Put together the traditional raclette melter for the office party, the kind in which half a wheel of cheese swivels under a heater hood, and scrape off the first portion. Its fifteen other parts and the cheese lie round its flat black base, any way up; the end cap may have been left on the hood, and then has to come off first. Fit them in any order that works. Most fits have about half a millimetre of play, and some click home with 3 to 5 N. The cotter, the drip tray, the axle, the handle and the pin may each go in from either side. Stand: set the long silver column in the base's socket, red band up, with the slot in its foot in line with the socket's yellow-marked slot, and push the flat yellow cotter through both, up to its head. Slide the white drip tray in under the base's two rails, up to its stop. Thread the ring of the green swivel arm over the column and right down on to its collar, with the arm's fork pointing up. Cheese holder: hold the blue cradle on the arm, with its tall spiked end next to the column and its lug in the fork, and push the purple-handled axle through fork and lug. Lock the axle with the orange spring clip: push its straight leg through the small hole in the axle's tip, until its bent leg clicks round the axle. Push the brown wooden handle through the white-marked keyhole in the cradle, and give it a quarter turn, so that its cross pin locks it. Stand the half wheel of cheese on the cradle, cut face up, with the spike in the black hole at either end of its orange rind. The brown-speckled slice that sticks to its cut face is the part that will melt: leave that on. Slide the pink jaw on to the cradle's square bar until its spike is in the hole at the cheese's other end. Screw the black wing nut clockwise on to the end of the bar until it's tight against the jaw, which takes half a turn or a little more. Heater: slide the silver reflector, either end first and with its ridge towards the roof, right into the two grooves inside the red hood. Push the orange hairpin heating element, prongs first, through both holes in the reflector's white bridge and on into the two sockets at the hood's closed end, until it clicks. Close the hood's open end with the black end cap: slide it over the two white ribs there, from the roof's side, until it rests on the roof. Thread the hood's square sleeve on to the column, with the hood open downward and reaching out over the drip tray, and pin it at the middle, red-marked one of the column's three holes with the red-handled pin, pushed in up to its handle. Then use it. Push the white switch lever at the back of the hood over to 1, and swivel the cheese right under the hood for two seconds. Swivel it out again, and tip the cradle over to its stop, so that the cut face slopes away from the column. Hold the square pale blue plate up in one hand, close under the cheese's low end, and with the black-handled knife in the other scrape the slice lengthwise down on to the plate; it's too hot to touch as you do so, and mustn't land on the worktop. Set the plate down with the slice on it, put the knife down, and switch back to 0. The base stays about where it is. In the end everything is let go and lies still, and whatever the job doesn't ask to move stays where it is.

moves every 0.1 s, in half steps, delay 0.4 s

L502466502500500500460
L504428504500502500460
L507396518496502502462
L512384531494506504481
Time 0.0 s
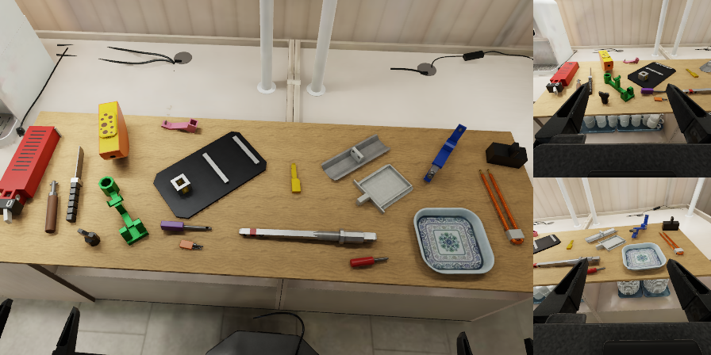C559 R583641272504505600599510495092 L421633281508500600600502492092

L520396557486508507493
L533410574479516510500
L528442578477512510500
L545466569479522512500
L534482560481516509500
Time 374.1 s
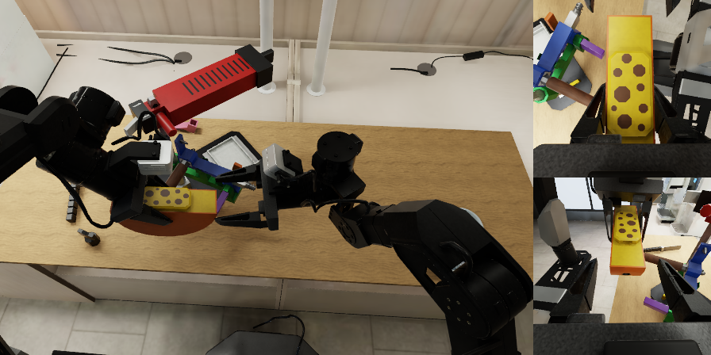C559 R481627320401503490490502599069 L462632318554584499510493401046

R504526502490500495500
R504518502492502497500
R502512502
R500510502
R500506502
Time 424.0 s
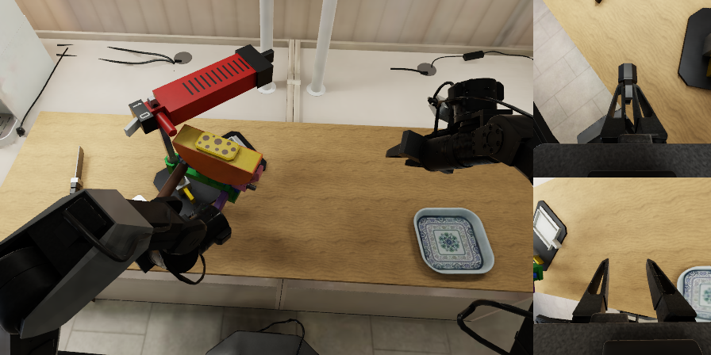C559 R564646352467583545589543485041 L444667320442571540565511575008

R441470462500504524500 L579516507513510479493
R462476477503502514500 L550510502509508487493
R466496494503500508500 L548508501507506487493
R456510507501500512500 L564510500509506481493
R446518508501498514500 L578514501511510479493
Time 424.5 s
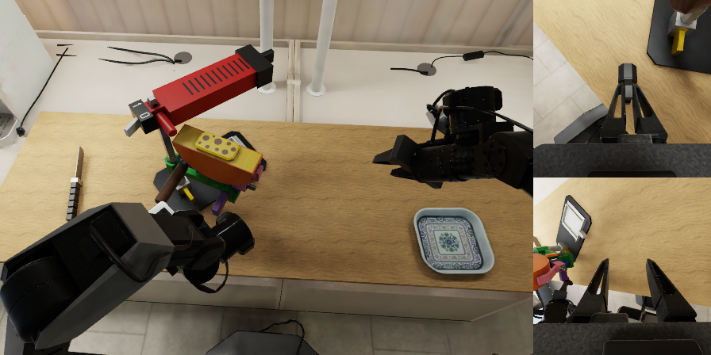C559 R553639344457577547579557479041 L459670321455573551570494571008

R464516505501498508500 L550508498507506487493
R484510499 L548508497507506485493
R496506500 L566508495507506479493
R496504500 L578510493508508477493
R496504500 L550508495505506486493
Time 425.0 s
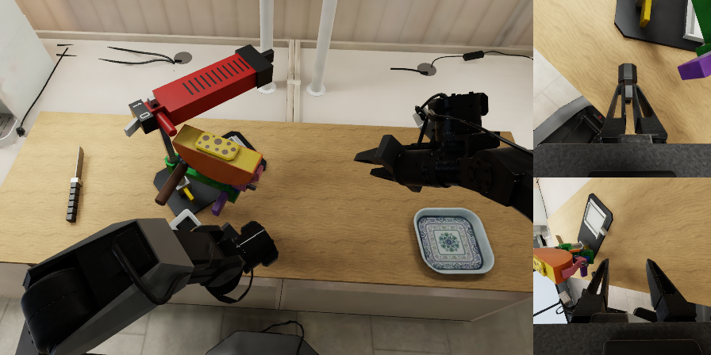C559 R544638344450571549574565481041 L473672321468574559572479566008

R496504500 L550506493503506486493
R496504500 L560506494505506480493
L566506493506506477493
L536506495503504490493
L530504498501502492493
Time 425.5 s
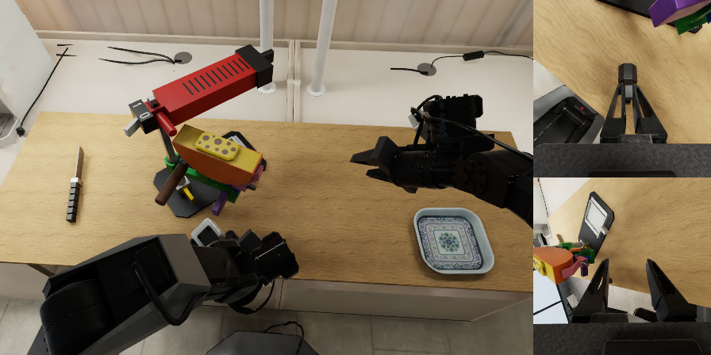C559 R544639344450571549574565481041 L486673321482575564570464561008

L534502498501502488493
L538502497501504486493
L530502498501502490493
L524502500501500492493
L520502499502502494493
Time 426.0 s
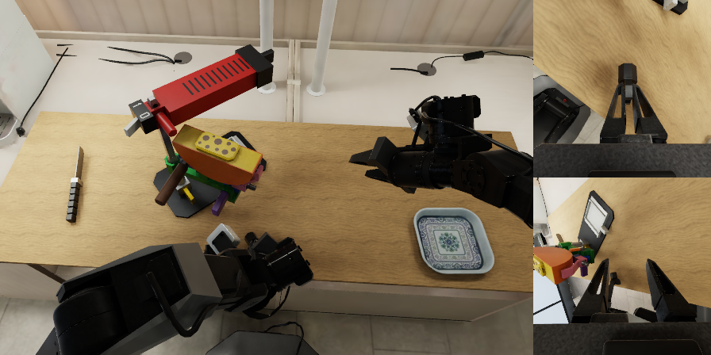C559 R544639344450571549574565481041 L497674320494574567567453558008

L518502499502502494493
L518502499502502494493
L518504499500500494493
L516504499500500494493
L510502499
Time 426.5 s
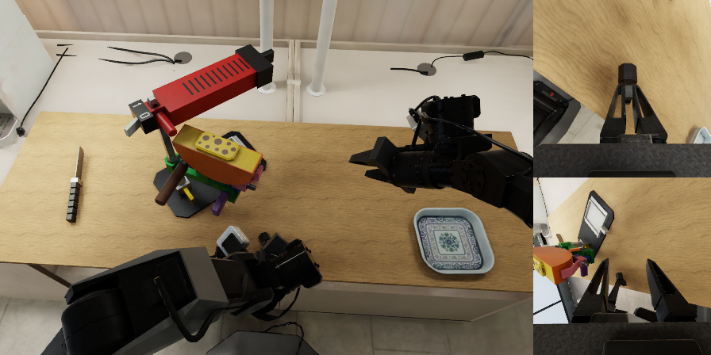C559 R544639344450572549574565481041 L502674320500573568564448556008

L504502500
hold
hold
hold
hold
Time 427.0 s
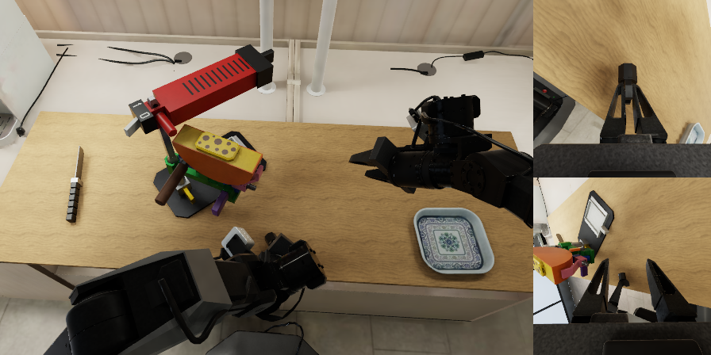C559 R544639344450572549574565481041 L505674320503573568562445556008

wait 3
L518498501501502492493
L534498502501502486493
L540498501501502484493
L540498505503502484493
L537496507505500484493
L533496510505498484493
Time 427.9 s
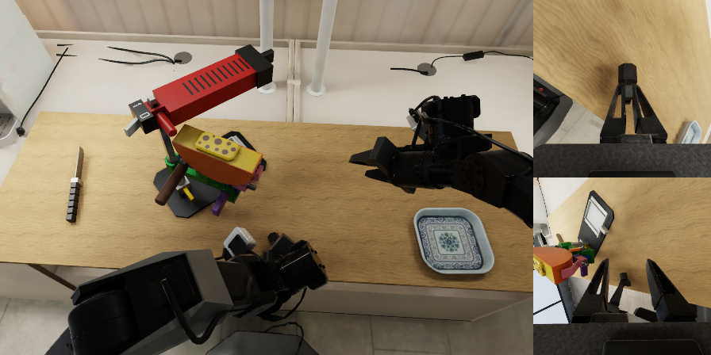C559 R544639344450571549574565480041 L508674320507573568560442555008

L531496510505498484493
L531494510507498483493
L531494510507498483493
L531494508505498484493
L527494510505498484493
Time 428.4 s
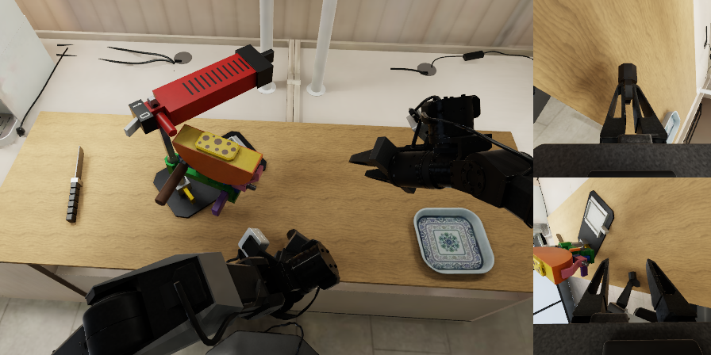C559 R544639344450571549574565480041 L517673321517569570551433554008

L527492510505498484493
L527492510505498484493
L527492508505498484493
L527492508505498484493
L525492508505498484493
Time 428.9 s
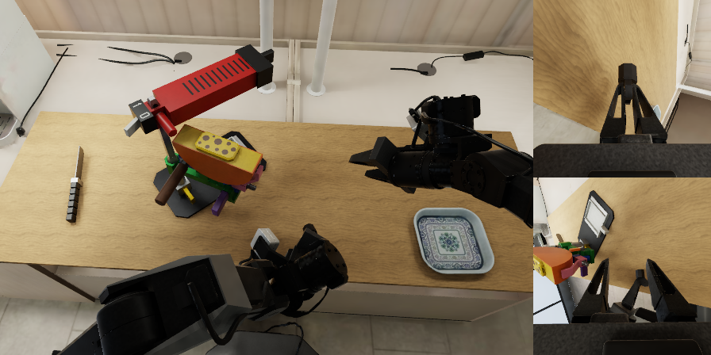C559 R544639344450571549574565480041 L525672324527562574538423551008

L523490508505496484493
L523490508505496486493
L523488508507498483493
L523490508507498483493
L519492509505496484493
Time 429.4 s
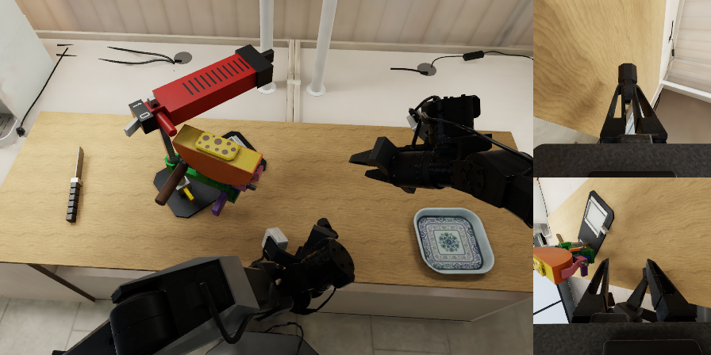C559 R544639344450571549574565480041 L532669326534554577524416548008

L519492507503496486493
L519488507505498484493
L519486507505498482493
L517490507503496484493
L515490507503496486493
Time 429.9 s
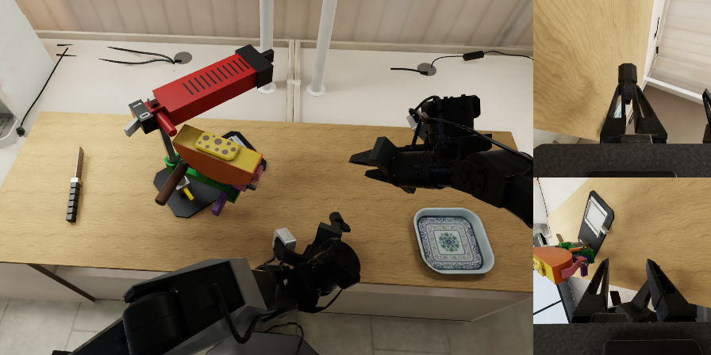C559 R544639344450571549574565480041 L537667328540546580511411545008

L517486507505498484493
L515486507505498484493
L511488507505496484493
L511488507503496484493
L507488512503494484493
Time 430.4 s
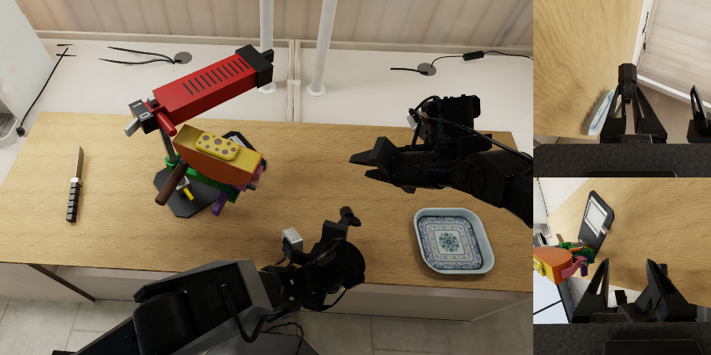C559 R544639344450571549574565480041 L542664329544537582497410543008

L503486516505494484493
L501488516503494484493
L499490516503492484493
L497486516503492484493
L493486519503492484493
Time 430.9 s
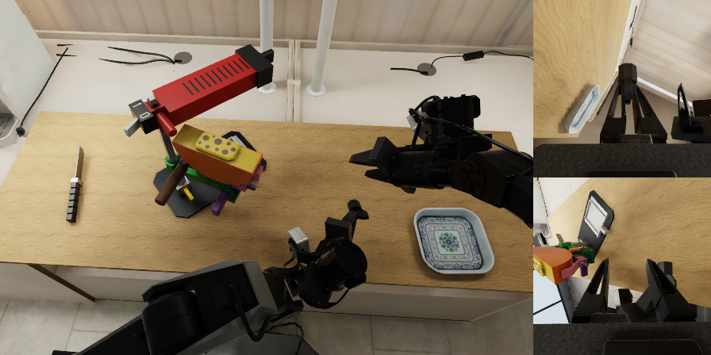C559 R544639344450571549574565480041 L545660331547526584481410539008

L491486519503492486493
L491486519503492486493
L491486519503490484493
L489486519503490484493
L489486519503492486493
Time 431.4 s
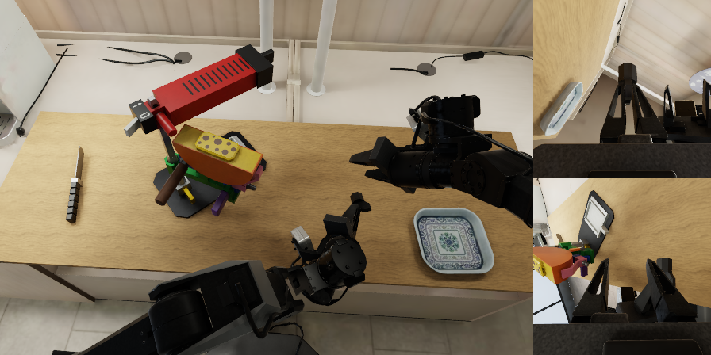C559 R544639344450571549574565480041 L545657334546518587466413536008

L487484519501492484493
L487482519503490484493
L489482517503490484493
L489486515503492484493
L489484517503494486493
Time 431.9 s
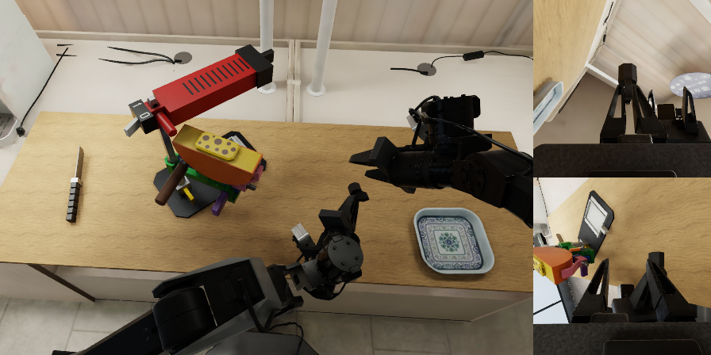C559 R544639344450571549574565480041 L544653338542510590452419532008

L487484517503494484493
L485482517503492484493
L487486515503492486493
L489486515503494488493
L491490513503496490493
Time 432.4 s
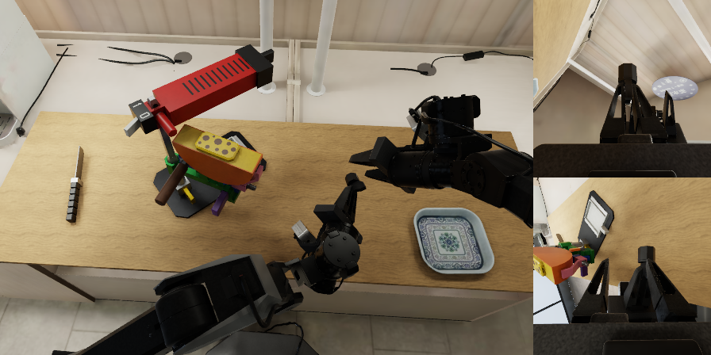C559 R544639344450571549574565480041 L542649340538502593438426527008

L489492513501496490493
L487492513501494490493
L487490515503494492493
L489492513504496494493
L491498509
